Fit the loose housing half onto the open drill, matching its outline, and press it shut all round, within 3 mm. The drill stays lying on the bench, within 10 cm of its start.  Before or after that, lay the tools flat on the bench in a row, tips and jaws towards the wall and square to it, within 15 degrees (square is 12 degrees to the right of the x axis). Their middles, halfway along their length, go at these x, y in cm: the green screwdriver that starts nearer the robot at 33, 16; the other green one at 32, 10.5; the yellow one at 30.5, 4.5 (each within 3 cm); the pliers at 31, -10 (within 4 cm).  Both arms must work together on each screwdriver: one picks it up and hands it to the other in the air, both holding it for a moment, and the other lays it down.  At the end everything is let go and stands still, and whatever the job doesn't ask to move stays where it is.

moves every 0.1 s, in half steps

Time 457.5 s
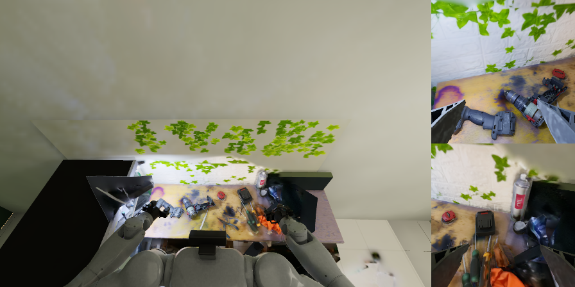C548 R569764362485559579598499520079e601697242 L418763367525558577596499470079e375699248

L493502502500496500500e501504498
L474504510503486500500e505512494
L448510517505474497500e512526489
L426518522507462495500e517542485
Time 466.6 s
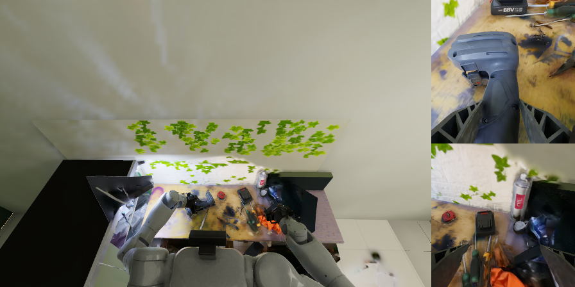C548 R569764362485559579598499520079e601697242 L468809385564573523536499407039e401742299

L503506503
hold
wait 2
L503506500500500497490
L503516500499500494490
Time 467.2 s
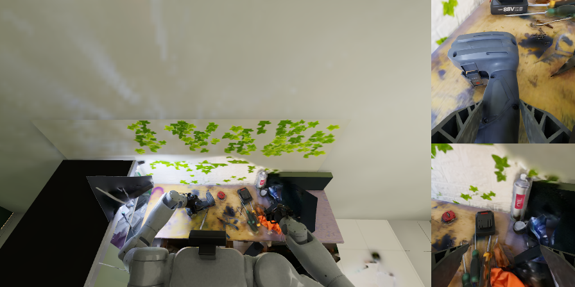C548 R569764362485559579598499520079e601697242 L468810385564573523536499407039e402742299

L503520500
L503520500
L503514500
L500512500
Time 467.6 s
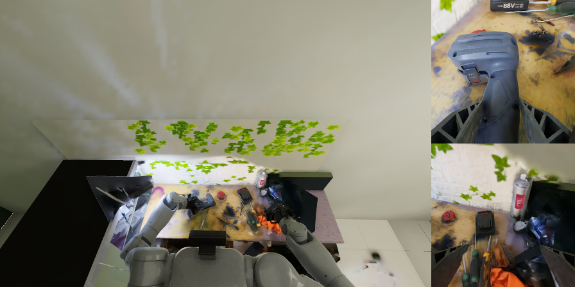C548 R569764362485559579598499520079e601697242 L468813385566572523536497407039e404743300

L500510500
L502508501
L500508500
L501510498
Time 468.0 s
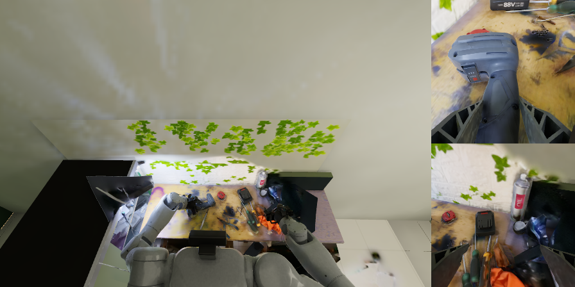C548 R569764362485559579598499520079e601697242 L469815385566571523536497407039e404744300

L500510497
L498512496
L498514493
L498516493
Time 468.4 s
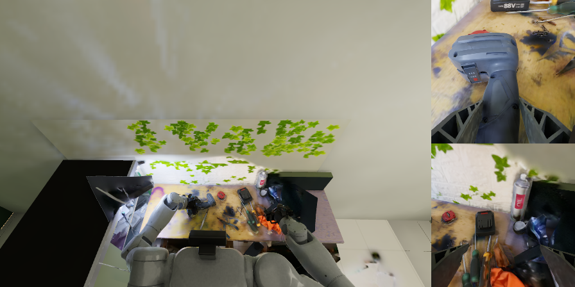C548 R569764362485559579598499520079e601697242 L469815386566571524536498407039e405744300

L496518492
L498518490
L498512490
L498512490
L498512490
L498512490
L498512490
L498512490
L498512490
L498512490
L498512490
L498512490
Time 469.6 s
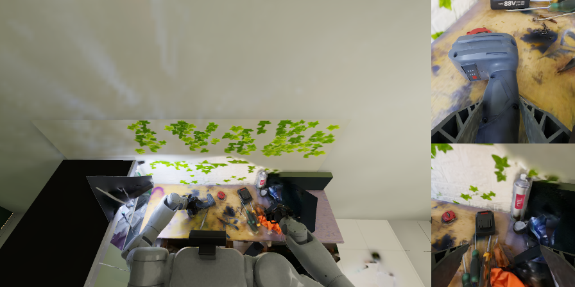C548 R569764362485559579598499520079e602696243 L469816385566571524536498407039e405744300

R489518504490498497460 L498516490
R480536509479496494460 L497518487
R461556520465490490465 L496520486
R450572524454486486483 L496522486
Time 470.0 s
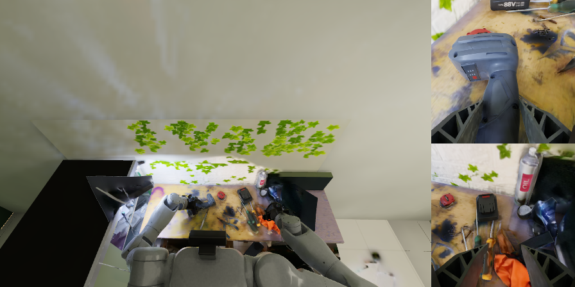C548 R565774363486574566598499521034e606694258 L469816386567570524535499406039e405744300

R441576532453482482493 L496522486
R441580532451482481500 L494522485
R441582532450480480500 L496514489
R441584529450480480500 L498506493
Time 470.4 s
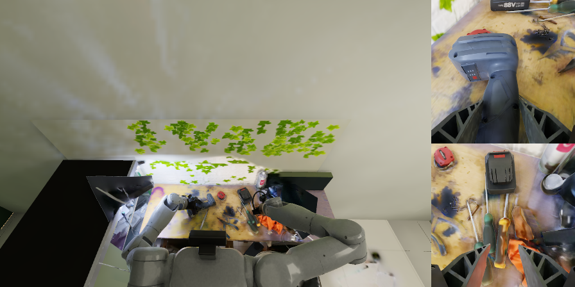C548 R556788367489592538596499528031e605684295 L469816386567570525535499406039e405744300

R443582529451482481500 L504506480
R443580526454482484500 L508506465496496502490
R454564522464486487500 L514506454497496500490
R461550517472490490500 L513506452498496499490
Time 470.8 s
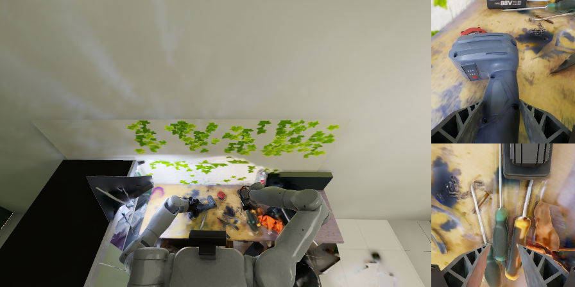C548 R546804372499600503592500538031e585685326 L471816381565571526538499408039e403745295

R478528508485494496500 L514504454
R488510506 L511504458498496499490
L509504466
Re489490507 L508504471
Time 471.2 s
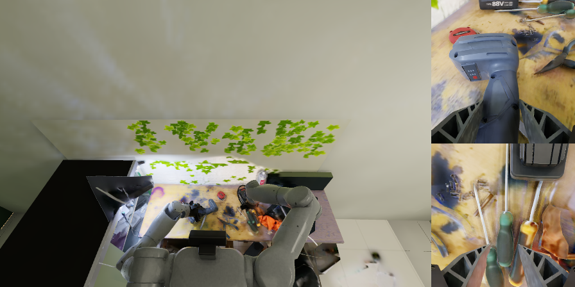C548 R544806373499600499592501540031e581687330 L473816375565571528540499408038e402746289

Re489490507 L502504481
L500504487
L498504493
L499504494
L499504494
L499504494
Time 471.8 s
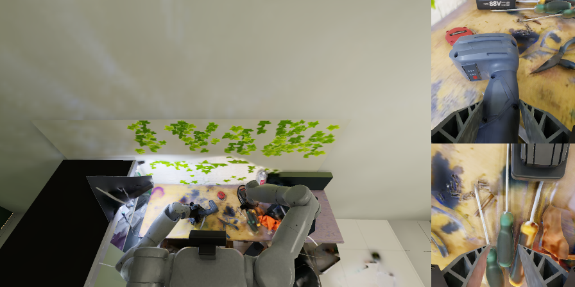C548 R544806373500600499592501540031e580686330 L473816373565571528540499408038e401746288

L499504494
L499502494
L498502496
hold
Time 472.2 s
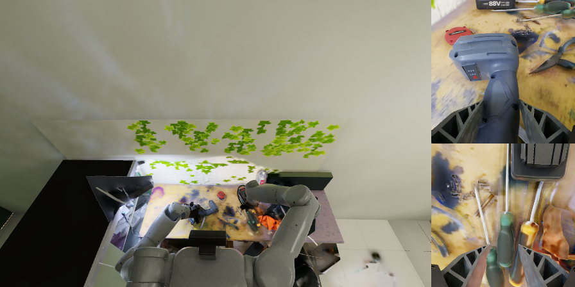C548 R544806373500600499592501540031e579686331 L473816373565571527540498409038e401746288

hold
hold
R497516507 L498502499502498501517
R492532517 L498502499502498501516
R490550515 L500502500500500500513
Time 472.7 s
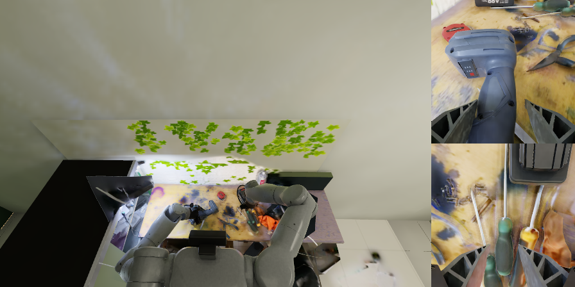C548 R544810375499600500592501540031e577689332 L473817372565571527541498409052e401746287

R490556512 L501496506
R495552503 L500474503
R496544499 L501450496
R497532497 L499424486507492498500
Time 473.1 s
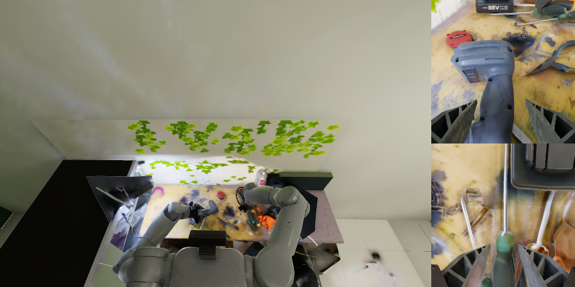C548 R543819377500600500592501540031e573695334 L473810372564571529542499409053e399745285

R497524497 L499410479514484496500
R500514500500500500470 L499430473522472492500
R503506500500500500470 L497456475528462491500
R503502500500498500478 L498478468529460490500
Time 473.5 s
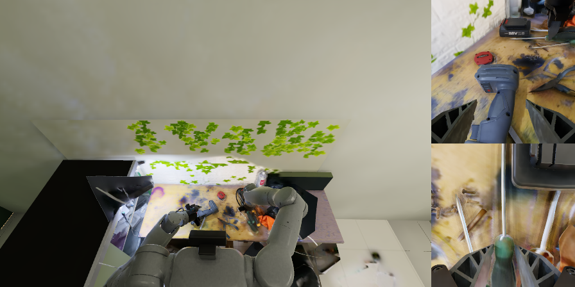C548 R543821377499600499592501540022e572697335 L472798369559563550558510419053e396743270

R503502500500498500478 L501484470528460487500
R503478500500500500478 L499492473528458487500
R501454498 L499494476528458487500
R493420502502504501490e521438494 L500498474526462487500
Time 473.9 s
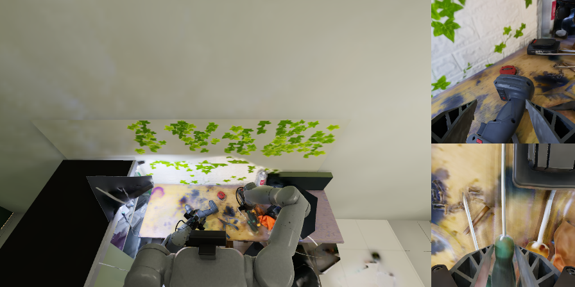C548 R542816376499600499592501540022e573693334 L470794366542540581582522447053e406744249

R485398506504506501490e524426489 L500502477523464488500
R450406514510518503490 L499504482518470491500
R417424517514530509490 L503504484512478494500
R389448516516534513490 L502502491505488497500
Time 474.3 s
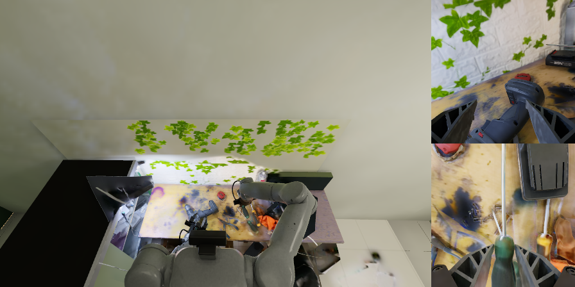C548 R534801378497600505596501527022e576683333 L470794363528528592591524465053e415745242

R382462518517536511490 L503502497
R378470514516536513490
R375474512516536513490
R376476510514536511490
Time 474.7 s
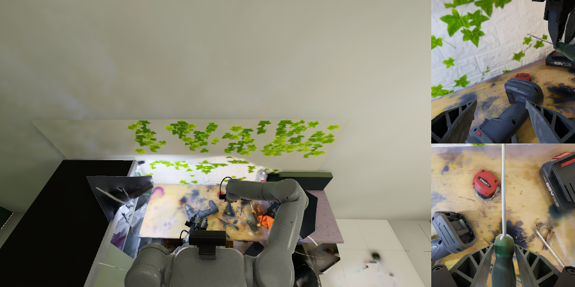C548 R509793383493597521599509494022e568685337 L470794363527528592591523467053e416745241

R374476509514536511490
R380476508514534511490e449548518
R386476508514532511490e449558515
R408486503510526510490
